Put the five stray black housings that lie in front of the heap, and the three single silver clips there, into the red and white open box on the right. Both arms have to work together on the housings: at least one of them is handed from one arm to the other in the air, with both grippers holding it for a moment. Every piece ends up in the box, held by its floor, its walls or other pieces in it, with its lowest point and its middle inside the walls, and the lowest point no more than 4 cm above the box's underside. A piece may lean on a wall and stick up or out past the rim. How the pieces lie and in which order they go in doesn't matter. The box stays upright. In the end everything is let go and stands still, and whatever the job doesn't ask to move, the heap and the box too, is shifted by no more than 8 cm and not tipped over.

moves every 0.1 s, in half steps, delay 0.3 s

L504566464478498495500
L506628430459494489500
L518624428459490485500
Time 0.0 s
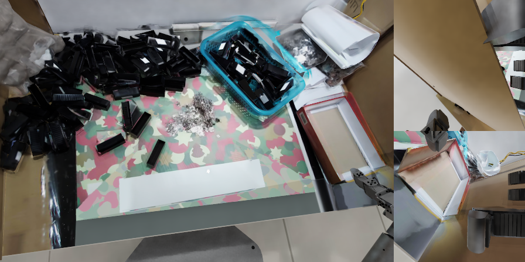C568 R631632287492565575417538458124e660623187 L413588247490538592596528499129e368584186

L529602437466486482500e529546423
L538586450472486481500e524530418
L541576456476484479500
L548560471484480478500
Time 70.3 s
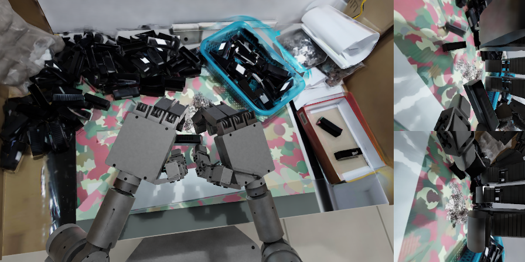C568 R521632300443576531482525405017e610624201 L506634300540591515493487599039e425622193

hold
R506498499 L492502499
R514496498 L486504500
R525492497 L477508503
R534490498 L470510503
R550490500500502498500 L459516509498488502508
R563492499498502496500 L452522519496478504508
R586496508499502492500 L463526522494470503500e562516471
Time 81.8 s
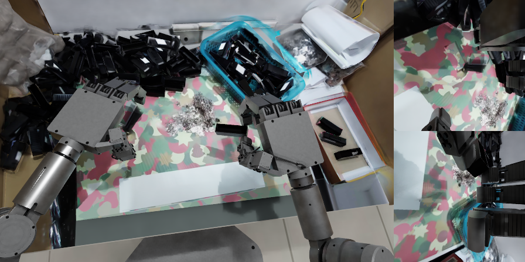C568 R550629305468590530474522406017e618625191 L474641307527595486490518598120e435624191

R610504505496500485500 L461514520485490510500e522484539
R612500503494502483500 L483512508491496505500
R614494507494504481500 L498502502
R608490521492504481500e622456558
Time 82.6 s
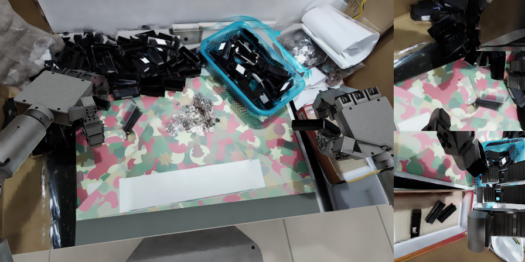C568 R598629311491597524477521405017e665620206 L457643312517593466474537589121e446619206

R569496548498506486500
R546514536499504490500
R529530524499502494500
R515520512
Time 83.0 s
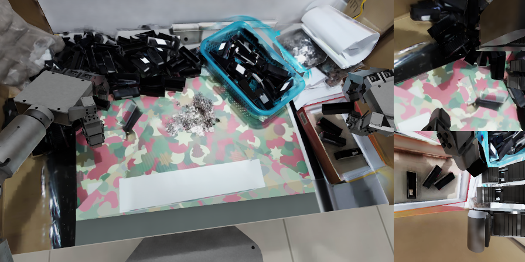C568 R617626322505598521474521406017e680609218 L457643312517593466474537589121e446619206

R504502502
hold
hold
hold
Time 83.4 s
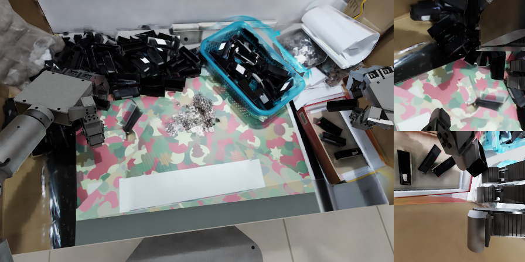C568 R623630326510598519474521406017e682606220 L457643312517593466474537589121e446620206

hold
L500510500502502500500
L500522500502504500500
L498526500
L498526500
L500516500
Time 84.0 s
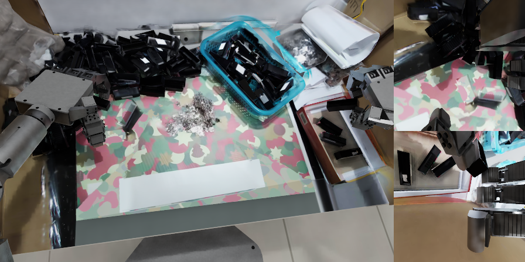C568 R623630326510598520474521406017e682606220 L457643312517593467475536590121e445620205

L500506500
L500504500
hold
L500504500
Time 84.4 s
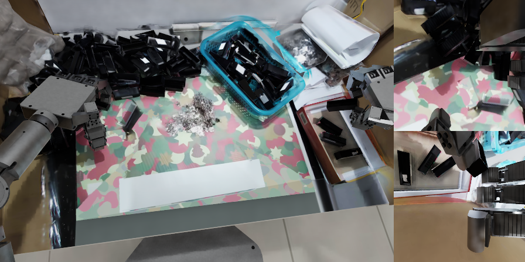C568 R623630326510598520474521406017e682606220 L457648312517593467476536590121e444621204

L500504500
L511502495498498500500
L523502493
L519502494498498502500
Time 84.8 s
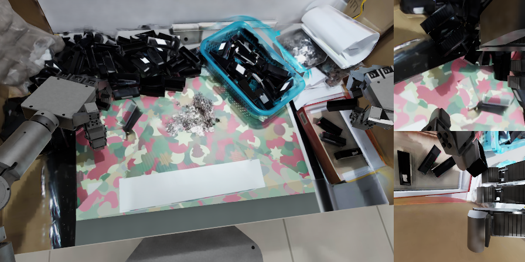C568 R623630326510598520474521406017e682606220 L457648312517593467476536590121e444621203

L517502494496496502500
L523500493
L525500489496496500500
L515500492
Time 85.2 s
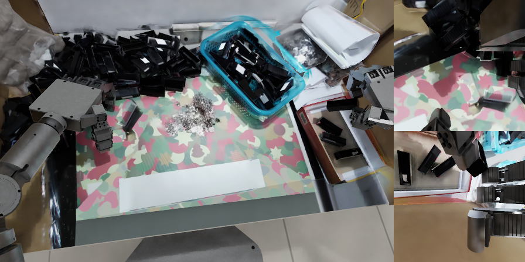C568 R623630326510598520474521406017e682606220 L460649311517593466474537589121e448620203

L515500492498498502500
L521500488498496502500
L524500487496496500500
L513500491
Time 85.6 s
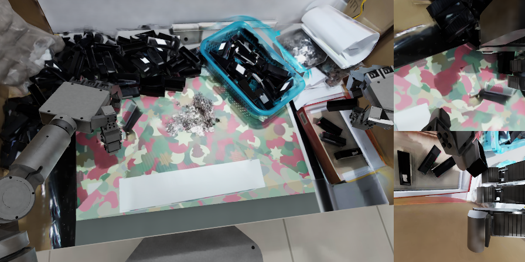C568 R623630326510598520474521406017e682606220 L465649309517592465471539587122e454619202

L513500489498498500500
L520498484496496500500e542488487
L522498482496496502500e548486487
L515500490
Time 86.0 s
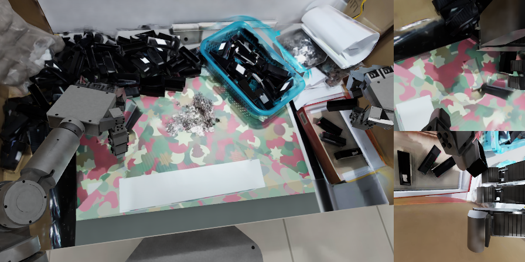C568 R623630326510598520474521406017e682606220 L468648307518591463469541586122e459618200

L512502487498498500500
L518498482496496500500
L520498480496496500500
L512500487
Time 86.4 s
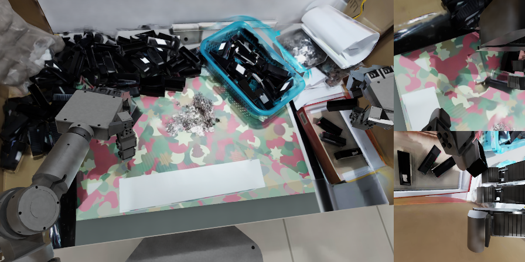C568 R623630326510598520474521406017e682606220 L472648304518591462467542584123e466616198

L510502487498498500500e527488491
L512500483496496502500e534484488
L514500483
L512500485
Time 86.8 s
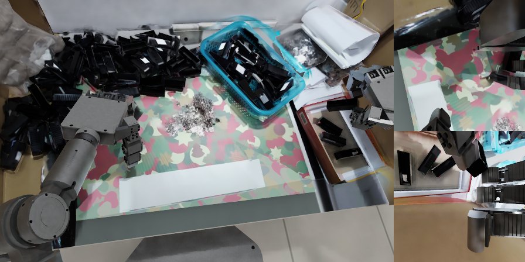C568 R623630326510598520474521406017e682606220 L475647301519590461465543583123e470615195

L507500491498498500500
L507502491
L507500489498498500500
L508500487
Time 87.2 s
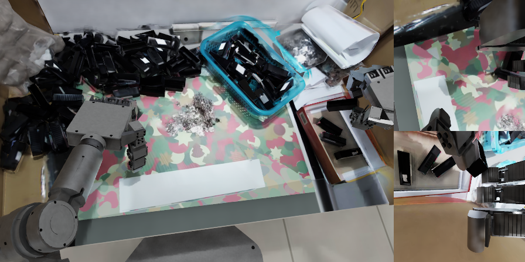C568 R623630326510598520474521406017e682606220 L478647298520589460463545582123e475613193

L507502489
L505502491498498500500
L505500491
L505500491
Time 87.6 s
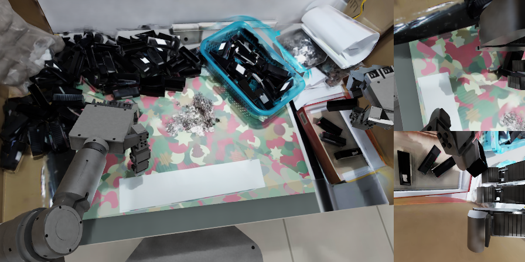C568 R623630326510598520474521406017e682606220 L479647296520589459462545581123e477612191

L505500494
L503502494498498500500
L503502492
L503500492
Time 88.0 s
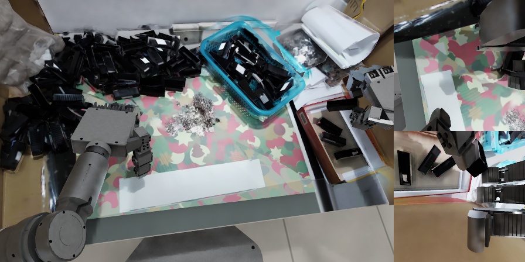C568 R623630326510598520474521406017e682606220 L480647294521589459462546580123e479611190

L503500494
L503502494
L502502496498500500500
L502502496
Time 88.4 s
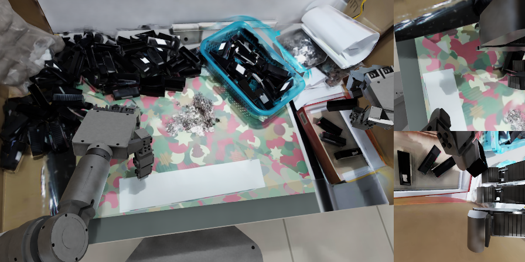C568 R623630326510598520474521406017e682606220 L481647293521589459461547579123e480610189

L503500494
L503500494
L503502494498498500500
L503502494
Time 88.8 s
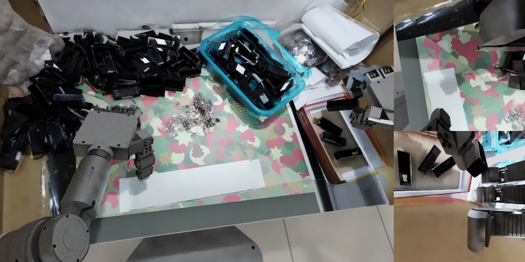C568 R623630326510598520474521406017e682606220 L481647293521588458461547579123e481610188

L503502494
L502502496
L500500496
L500500496
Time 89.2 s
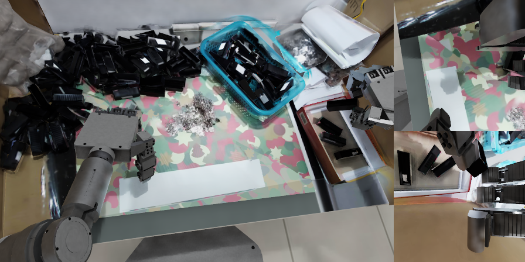C568 R623630326510598520474521406017e682606220 L482646292522588458460547579123e482609187

hold
hold
hold
hold
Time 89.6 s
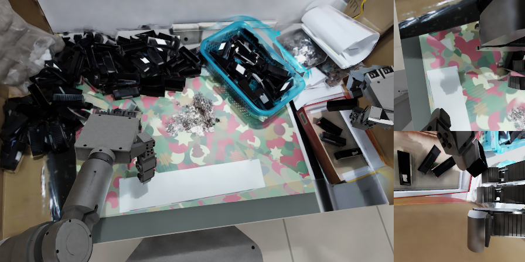C568 R623630326510598520474521406017e682606219 L482646291522588458460548579123e482609187

L500500500
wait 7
R500528498 L500490500
R502554498 L500480500
R500554498 L491472507502506500460
R500544500 L484466514504512500460
R500536500 L466472530508524501470
R500528498 L451480545512536501467e392550564
R500520498 L441490556518536502508e375548556
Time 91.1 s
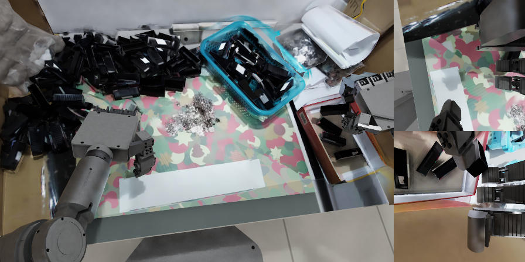C568 R623639327510597520474522406017e678610216 L481643291520588456463548580079e479610190

R500514500 L436498563524534503500
R500508500500500500522 L446506566532522504500
R500502500500500500522 L456512569538512506500
R500500500500500500508 L475520562537506512500
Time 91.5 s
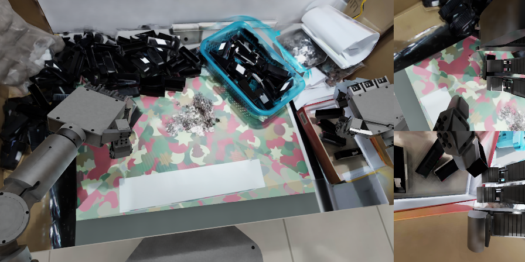C568 R623645326510597520474522406017e675614213 L469640302506593464488536592046e458618200

L490526551535500514500
R500492500 L501532530521498508500
R500484500 L500534514510496503500e485502490
R500466500 L501520506
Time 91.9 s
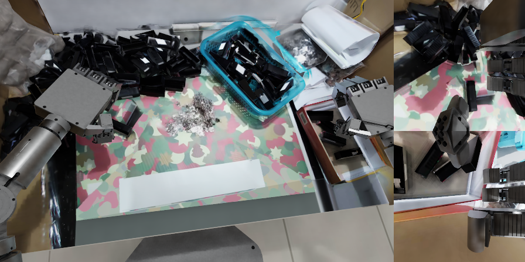C568 R623645326510597520474522406033e675613213 L463644317495600493492507599047e443622199

R500450500
R500436500
R500428500
R500458502e525470529
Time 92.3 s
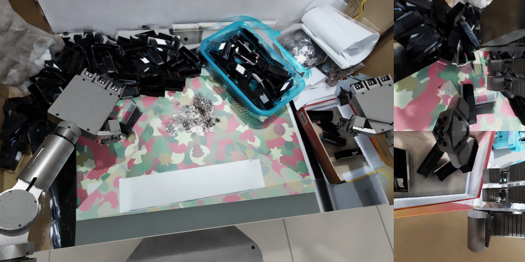C568 R623640326509598520473521406033e677611215 L463649318494600496490503599047e441623197

R500490500e511486513
hold
hold
hold
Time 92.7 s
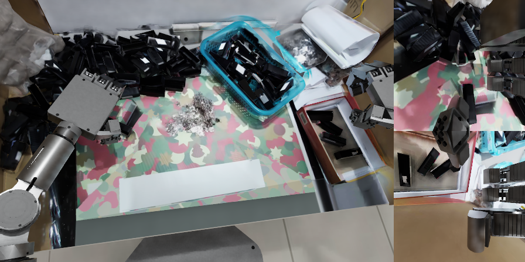C568 R623629326509598520474522406034e683605221 L463649318494600496490503599047e441623197

hold
L502506502
L502514504500502500500
L504516504
L504516504500504500500
L502526504
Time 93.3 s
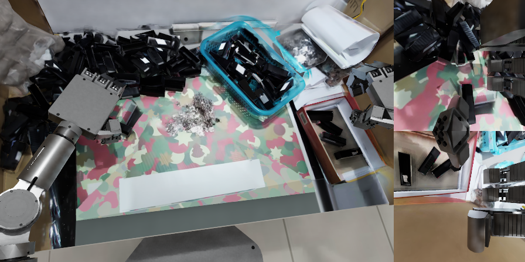C568 R623629326509598520473522406034e683605221 L463650319494600496490503599047e440623197

L500534502
L502528498
L502522498
L500516500
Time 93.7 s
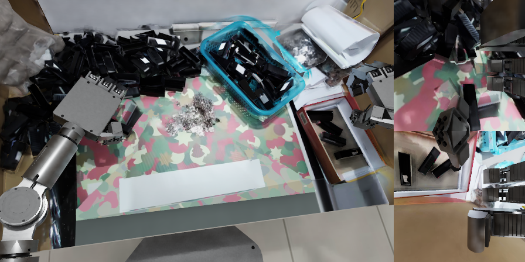C568 R623629326509598520473522406034e683605221 L464655319493600497492503600047e437622198

L502512500
L502508500500498500470
L502508500500498500470
L500506500500500500505
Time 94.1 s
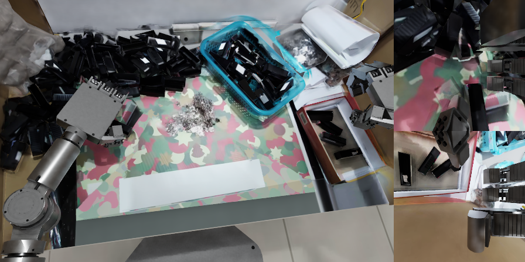C568 R623629326509598520473522406034e683605221 L463659320493600497492503600047e438622198

L500504500
R475488491502504502518 L500506500
R452476482504506504518 L500504500
R422472477505508509507
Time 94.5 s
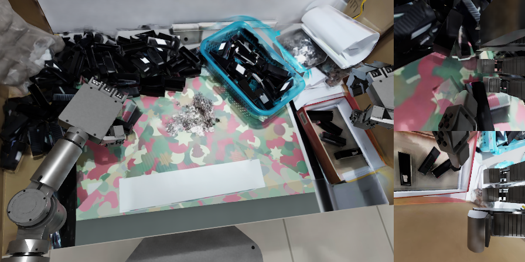C568 R623629326509598520473522406034e682606221 L464660320493600497492502600020e439622198

R402474473507510511500
R386480479508510515500 L500496498
R379486486510508517500 L502490498
R377498504511502523500e388534491 L506466499500502498500
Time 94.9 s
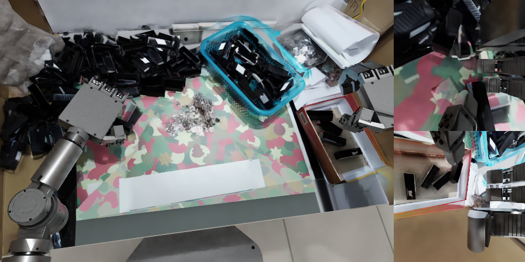C568 R611625322508597522468524408050e671613221 L464660320494600497492502600020e440622198

R381508520511498527500e408518497 L510446499502504498500
R385512501509492525500 L537438496507508493500
R384514479509488525500 L564436489508512485500
R395510454506490519500 L577442475488510481500
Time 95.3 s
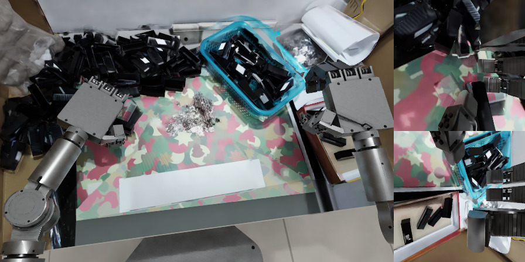C568 R585623321492595529461524411050e645624217 L465656319496600496492503600020e437622198

R401504434502492514500 L583448465472508479500
R404504424500494514500 L580458453471492487500e620486494
R410502423501494512500 L577466444473478491500e661472468
R417500432501494510500 L579482447489474493500
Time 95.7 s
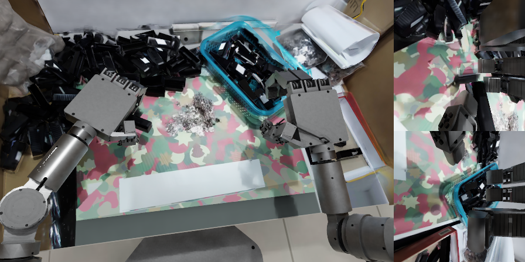C568 R560626314474591533464523410050e630627211 L479643315509599492500508600020e442622197

R424502441501496506500e440490441 L580488455505474494500
R436504458499498506500e440486445 L569484462507480493500
R443506473500498504500 L554484470505484493500
R469504488 L528494485502492496500
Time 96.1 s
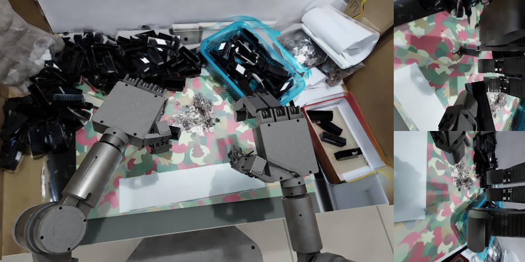C568 R541626299465588532466520408050e619627202 L496636305519597483486520597020e468617190

R494500497e491496489 L509500495
Re495498489
hold
hold
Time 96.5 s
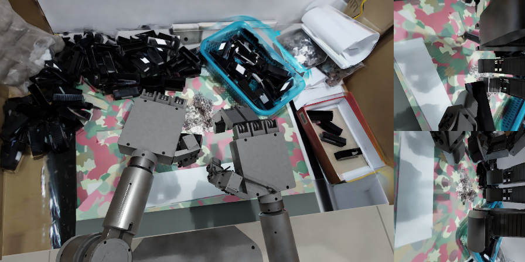C568 R532627294462587532467519408051e611625196 L506633300524596487478518596020e479612179

hold
R496504504494494513500
R491506505489486527500
R491506505489486527500
R491508505491486527500e509502491
